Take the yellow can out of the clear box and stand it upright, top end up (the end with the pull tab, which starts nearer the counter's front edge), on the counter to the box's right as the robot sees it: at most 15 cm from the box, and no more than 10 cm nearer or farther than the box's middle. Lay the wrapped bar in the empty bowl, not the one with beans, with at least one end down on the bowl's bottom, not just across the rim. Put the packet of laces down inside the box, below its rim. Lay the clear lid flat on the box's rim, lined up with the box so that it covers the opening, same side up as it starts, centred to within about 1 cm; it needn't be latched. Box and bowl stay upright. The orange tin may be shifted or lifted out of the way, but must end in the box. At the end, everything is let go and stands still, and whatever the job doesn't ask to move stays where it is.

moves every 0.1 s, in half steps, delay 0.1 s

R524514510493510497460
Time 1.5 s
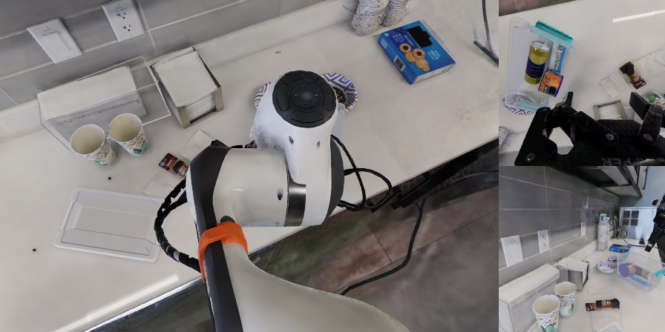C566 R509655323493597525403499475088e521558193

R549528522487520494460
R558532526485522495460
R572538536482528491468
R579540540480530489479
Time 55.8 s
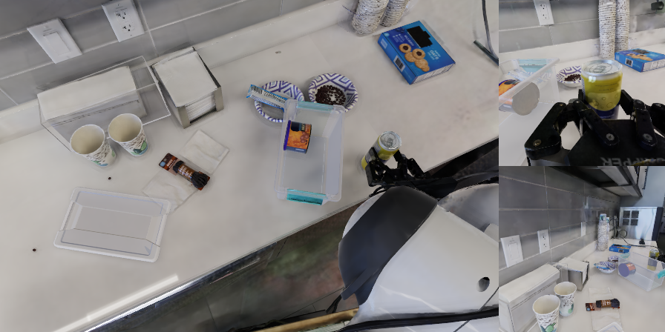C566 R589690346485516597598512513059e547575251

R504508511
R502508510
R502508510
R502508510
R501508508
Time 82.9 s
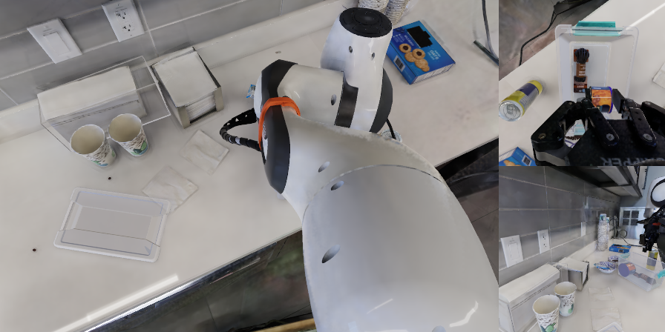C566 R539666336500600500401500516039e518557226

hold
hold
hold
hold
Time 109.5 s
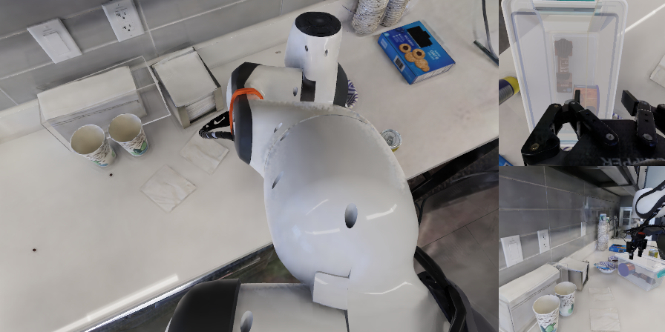C566 R528678345502600497401502516068e515560239

R495522507505500503500
R495518505505500503500
R495512505505500505500
R494508503505500505500
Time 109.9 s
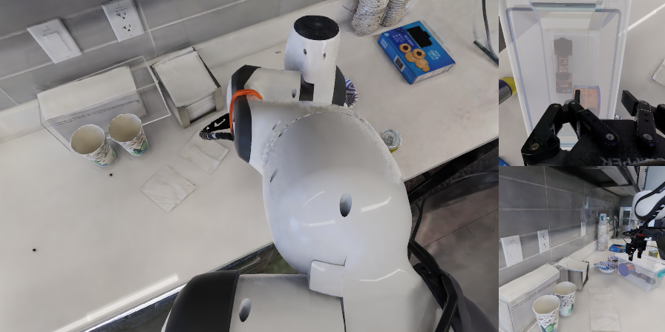C566 R528680346502600497401502516068e514561240

R494504503505500505500
R496504503505500503500
R496504503
R498504500
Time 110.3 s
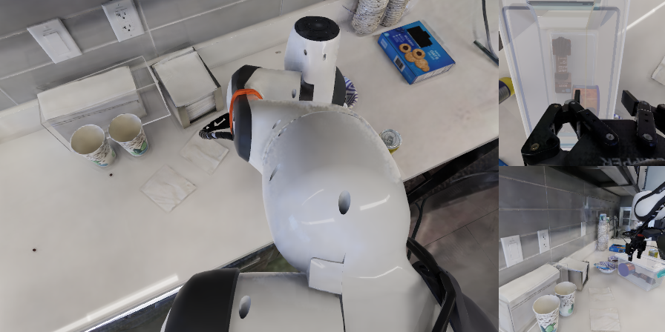C566 R528680346501600498401501517068e514561241

R498504498
R499504496
R499502496
hold
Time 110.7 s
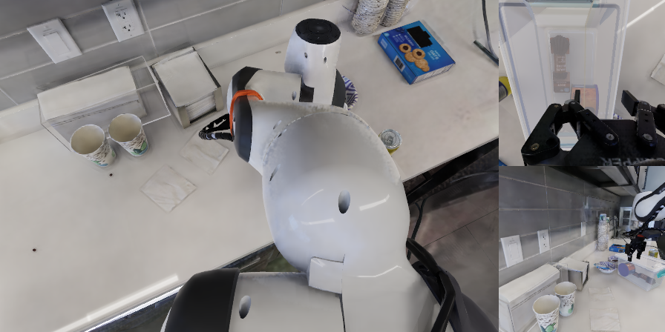C566 R527681347500600499401500516068e514561241

hold
R502496498
R502496498
R502496498
R500496498
R500496498
R500496498
R500496498
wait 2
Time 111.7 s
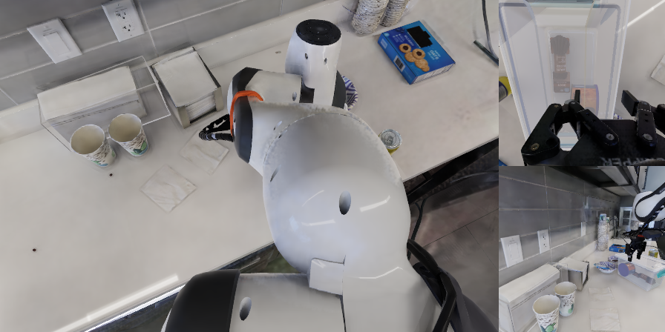C566 R527681347500600499401500516068e514561241

hold
hold
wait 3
R500500500500500500460
R500500500500500500460
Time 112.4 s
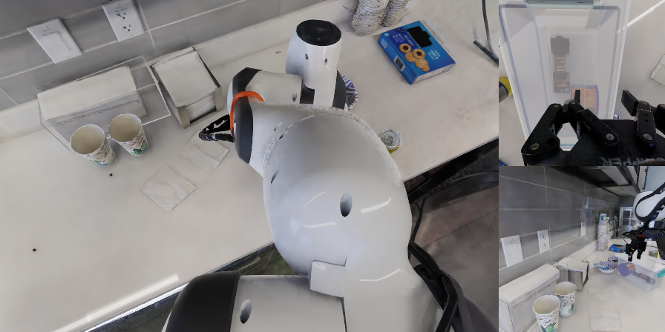C566 R527681346500600499401500516067e515561240

R500500500500500500460
R500500500500500500460
R500500500500500500460
R500500500500500500460
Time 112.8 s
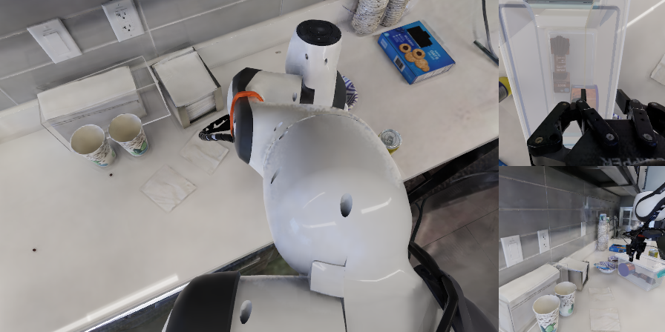C566 R527681346500600499401500516051e515561240

R500500500500500500460
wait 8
R500496498
R497494494500498500490
R496494491
R496496489
R496500491
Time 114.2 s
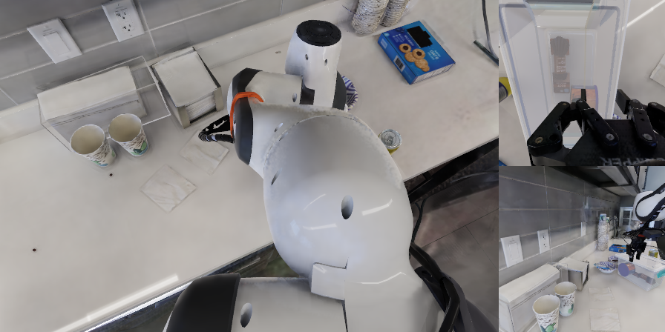C566 R527681346500600499401500516051e515561240

R497504492
R497508496
R500512498
R500512500
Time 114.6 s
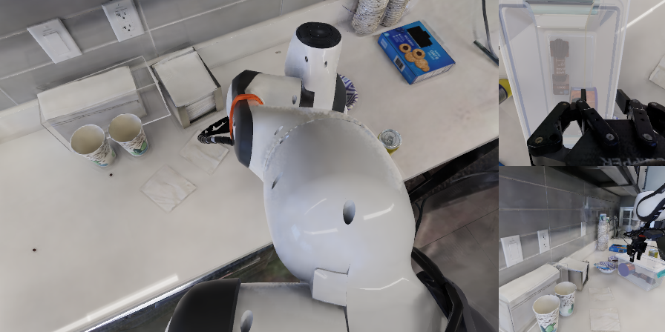C566 R527681345500600499401500516051e515560239

R500510500
R500510500
R500510500
R500510500
R500510500
R500508500
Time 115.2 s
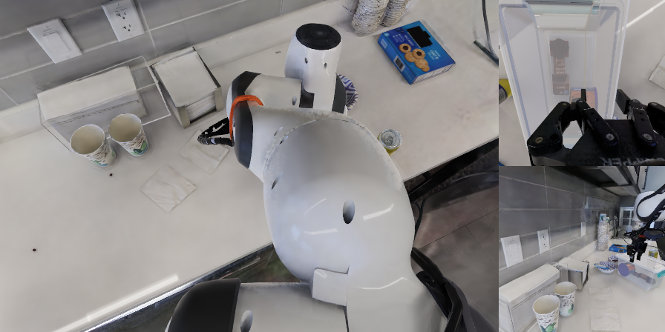C566 R527681345500600500401500516051e515560239

R500508500
R500506500
R500506500
R500504500
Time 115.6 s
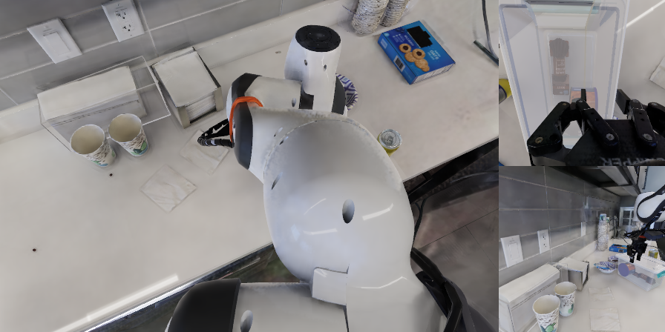C566 R527682345500600500401500515051e515560239

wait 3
R500502500498498500517
R500502500498498500517
R500502500498498500517
R500500502500498500511
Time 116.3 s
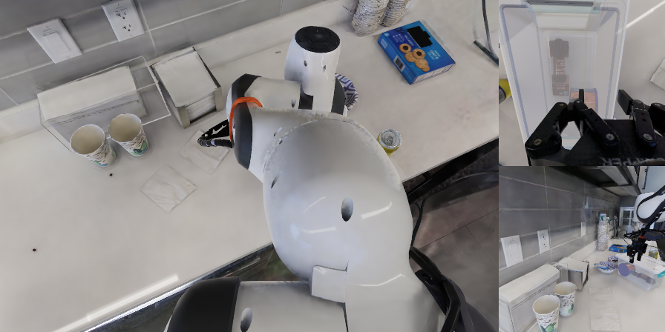C566 R527682344500600500401500515057e515561239

R501494504
R501492504
R501492504
R501492504
R501492504
R501494504
R500494502
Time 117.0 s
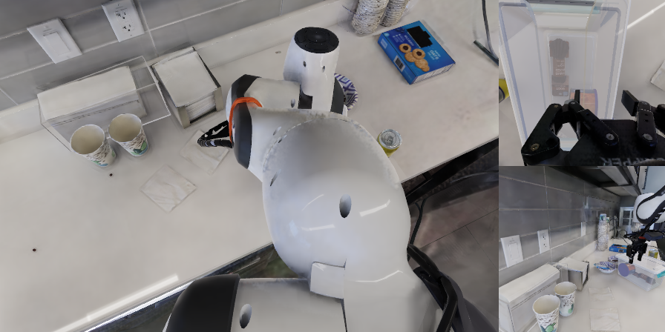C566 R527683344500600499401500514069e515561240

R500496502
hold
hold
R500476498
R500456498
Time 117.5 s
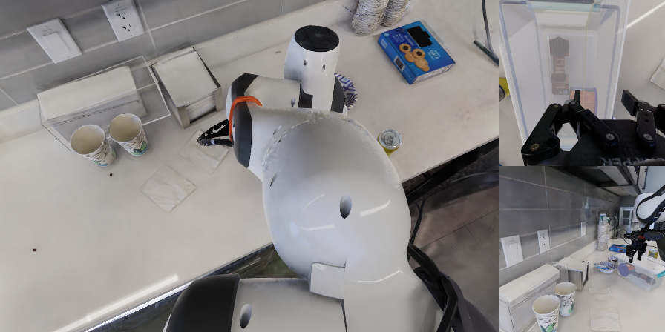C566 R527682345500600500401500514069e515561239

R501432492
R501416484
R502408475
R502406467
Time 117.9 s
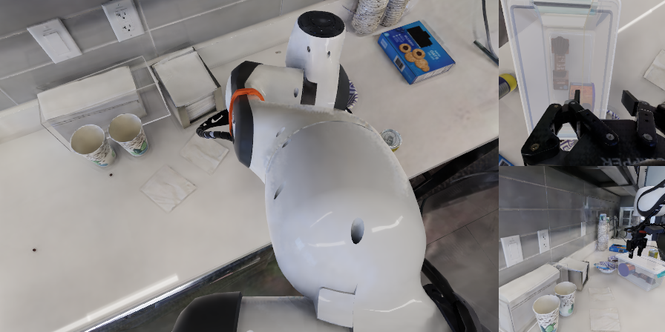C566 R526676346499600500401499514069e515560237

R503434471
R504462477
R503486485497506496500
R504502489495506497500
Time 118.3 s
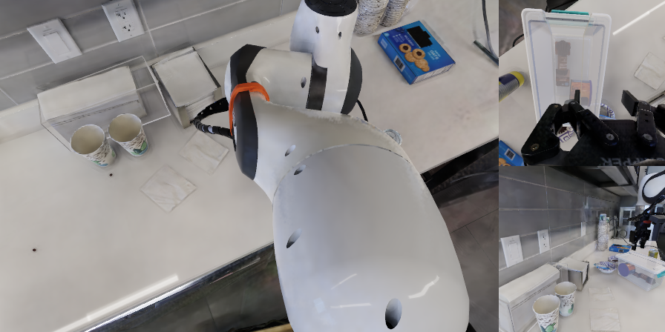C566 R526663343499600501401499512069e516557229

R502506491
R501506496
R500504498
hold
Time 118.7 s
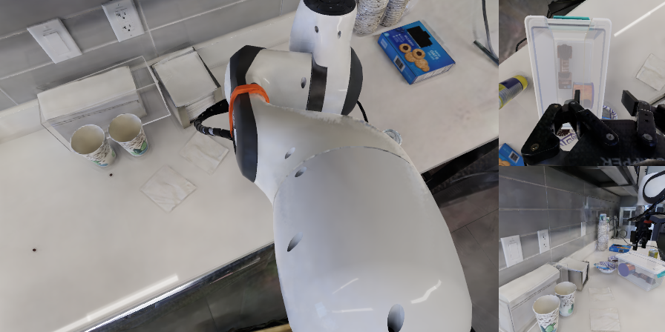C566 R527663341500600499401500515069e516557229

hold
hold
hold
hold
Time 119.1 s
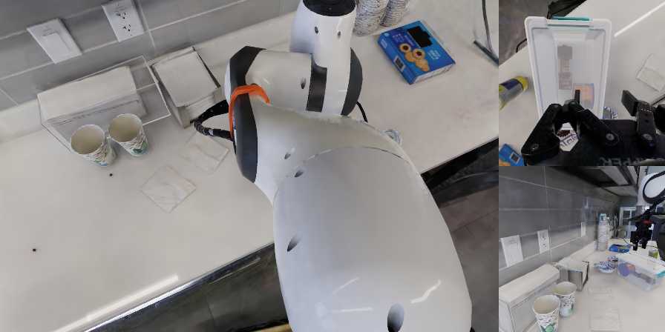C566 R527663341500600499401500515069e516557229

hold
hold
hold
hold
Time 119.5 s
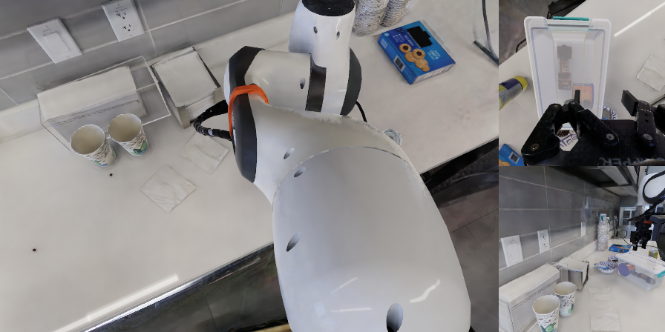C566 R526664341500600499401500515069e516557229

hold
hold
hold
hold
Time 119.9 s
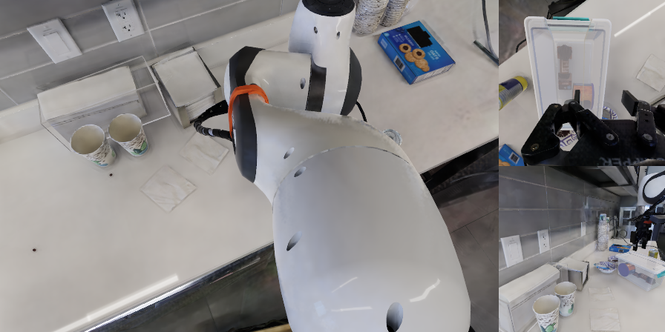C566 R527664341500600499401500515069e516557229

done
